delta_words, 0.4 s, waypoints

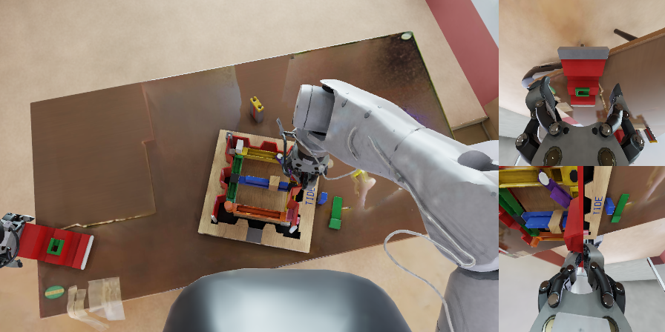R 122 820 207, -4 97 -26, 98 -1 -19, 3. L -572 939 79, 1 100 -1, 19 1 98, 104. Camera 1005, 0 96 28, 100 0 0

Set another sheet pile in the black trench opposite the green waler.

R right 1 down 6 near 2 tipaway 0 close 3 L open 1
